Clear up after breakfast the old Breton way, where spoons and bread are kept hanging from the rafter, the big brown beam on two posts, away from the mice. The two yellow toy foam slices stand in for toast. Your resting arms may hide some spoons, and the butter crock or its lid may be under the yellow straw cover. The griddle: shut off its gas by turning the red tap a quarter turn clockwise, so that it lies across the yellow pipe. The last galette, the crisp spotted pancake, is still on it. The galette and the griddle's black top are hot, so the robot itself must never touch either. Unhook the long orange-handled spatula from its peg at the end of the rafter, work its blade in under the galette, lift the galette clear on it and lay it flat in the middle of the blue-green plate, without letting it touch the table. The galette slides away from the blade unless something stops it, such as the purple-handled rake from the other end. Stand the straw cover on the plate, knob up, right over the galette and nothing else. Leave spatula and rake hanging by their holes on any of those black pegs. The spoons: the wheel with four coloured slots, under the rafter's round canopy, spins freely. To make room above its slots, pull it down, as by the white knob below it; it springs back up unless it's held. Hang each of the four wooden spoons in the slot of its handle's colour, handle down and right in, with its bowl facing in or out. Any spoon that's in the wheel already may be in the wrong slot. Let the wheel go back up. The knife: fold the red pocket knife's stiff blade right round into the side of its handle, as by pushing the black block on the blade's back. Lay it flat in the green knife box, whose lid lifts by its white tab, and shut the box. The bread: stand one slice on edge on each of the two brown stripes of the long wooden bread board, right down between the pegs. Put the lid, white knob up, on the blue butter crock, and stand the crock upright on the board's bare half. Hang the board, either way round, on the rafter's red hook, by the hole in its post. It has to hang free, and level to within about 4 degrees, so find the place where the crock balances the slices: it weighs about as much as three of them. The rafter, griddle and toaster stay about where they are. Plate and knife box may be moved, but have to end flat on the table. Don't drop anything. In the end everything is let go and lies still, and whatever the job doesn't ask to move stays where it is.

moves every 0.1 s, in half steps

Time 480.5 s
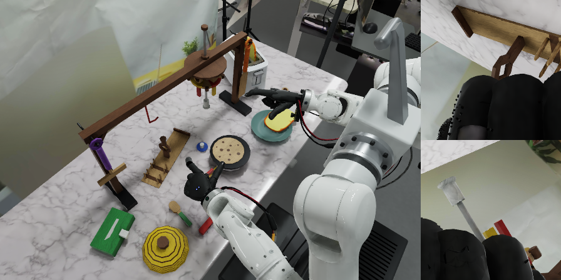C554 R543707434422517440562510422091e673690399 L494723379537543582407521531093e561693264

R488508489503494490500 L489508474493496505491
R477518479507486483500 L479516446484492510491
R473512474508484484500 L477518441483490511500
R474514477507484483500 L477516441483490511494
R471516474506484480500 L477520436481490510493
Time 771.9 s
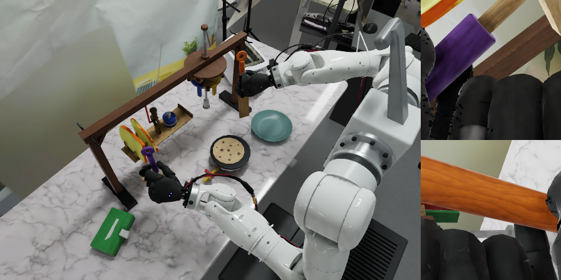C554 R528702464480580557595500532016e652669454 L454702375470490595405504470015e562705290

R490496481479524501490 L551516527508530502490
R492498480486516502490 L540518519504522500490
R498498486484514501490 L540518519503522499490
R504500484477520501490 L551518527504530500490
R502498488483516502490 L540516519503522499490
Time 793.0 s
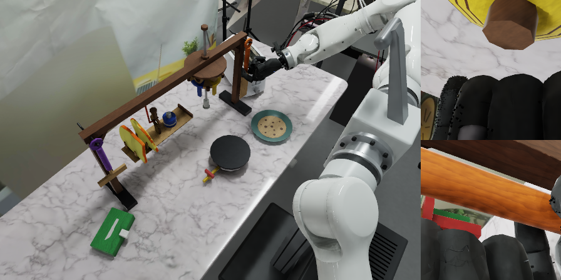C554 R533701486443561555571502571027e643623465 L443733283477570567411512457050e560671246

R502500501500500500520 L481532438494514512500
L480534442494514512500
L475538444494518515500
L481530459495510509500
L487532491496502503500
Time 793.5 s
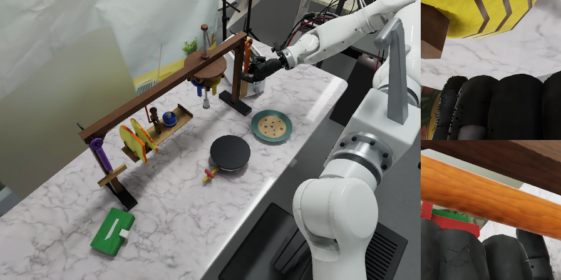C554 R533701487443561555571502571038e644623464 L438741272478571567406501467050e555673247

L484536521498502504500
R521500477 L487534525
R541500456 L491524522
R532502460 L494512512
R531496471 L497504505500500500460
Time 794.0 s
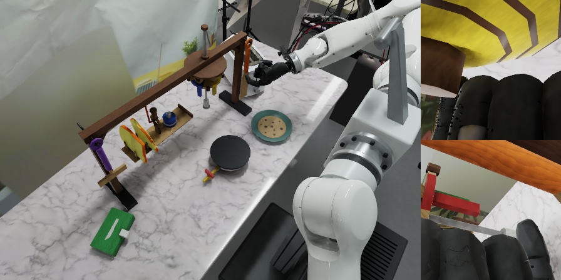C554 R539701481443561555571502571038e653626462 L436747276477571567405500468042e551676249

R544496476 L498500499500500500460
R550500504 L501502498501500498471
R542494536 L501502498501500498471
R538494553 L501502498500500500471
R541504555
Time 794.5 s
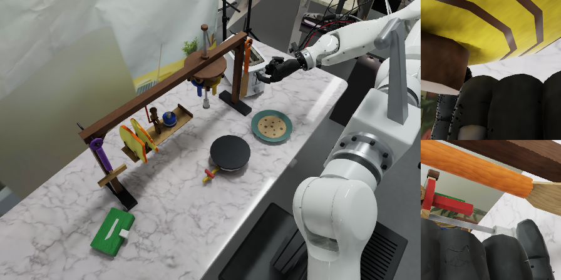C554 R550701486442561555570503571038e662628457 L436746276477571567405500468033e551676249

R542502558
R544500566
R544500566
R544500566
R544498566
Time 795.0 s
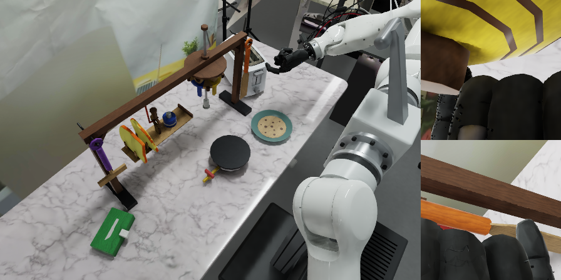C554 R561701501442561554570503571038e662627457 L436746276477571567405499468033e551676249

R544498566
R544498566
R540498562
R527496543
R522494536
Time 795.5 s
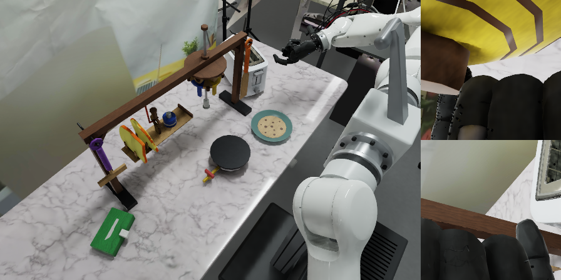C554 R570701513443561555570502571038e665636456 L436746276477571567405499468033e551676249

R519496533e519576481
R517494536e509564487
R510486532
R512494524
R511500517
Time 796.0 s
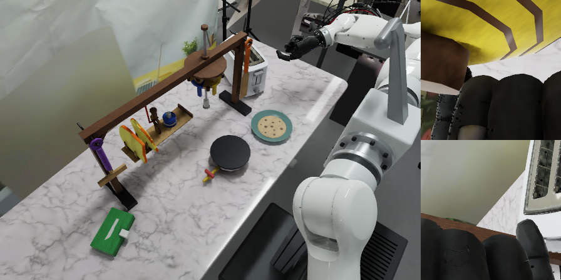C554 R574700519443561555570503571038e667648454 L436746276477571567405499468033e551676249

R510498514
R510498514
R510500514
R509500514
R504500509
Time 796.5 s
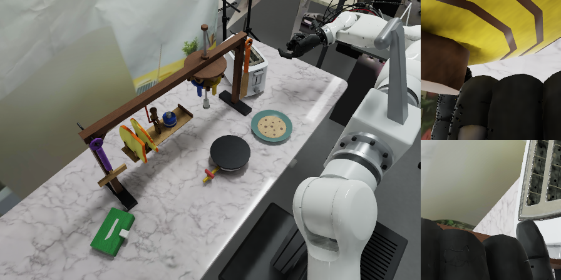C554 R576700522443561555571502571038e666651454 L436746276477571567405499468033e551676249

R502500505
hold
hold
hold
L503472504
L505442507
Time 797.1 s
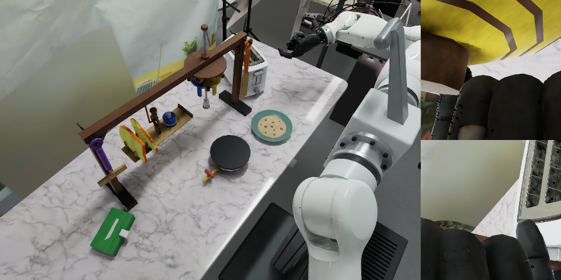C554 R576700523443561555571502571038e666651454 L437744276478571567405501468033e553675249

L516438531506500501490
L527454552508500502490
L531470552509500500490
L530472554508502502490
L536476557508502502490
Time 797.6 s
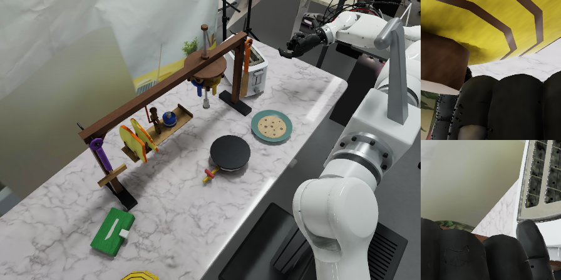C554 R576700523443561555571502571039e666651454 L444736287478567571405503468033e560673247

L539478563510504503490
L527484543506504501490
L527484543505504503490
L534480552505506503490
L542480562505508503490
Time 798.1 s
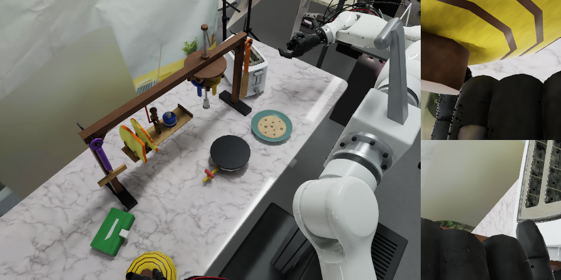C554 R576700523443561555571502571039e666651454 L453733300480563575404503472033e566673247

L526484541503506504490
L528486542504506502490
L534482552504508505490
L544480563504512505490
L530486543504508502490
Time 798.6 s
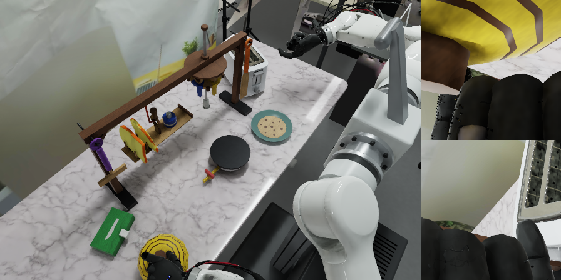C554 R576700523443561555571502571039e666651454 L461730312484561578402502478033e570672248

L529486540504508502490
L535484550503510504490
L545482562503514504490
L531486541501510503490
L529486540501510503490
